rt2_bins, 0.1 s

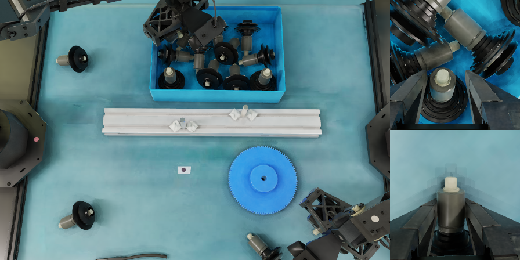R -173 -256 22, -1 0 -100, 72 70 0, 24. L 260 66 59, -1 2 -100, -67 74 2, 33. Camera -184 3 801, 27 3 -96, 1 -100 -2

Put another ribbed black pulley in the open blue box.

0 134 130 139 128 127 127 255 127 134 142 129 128 136 113
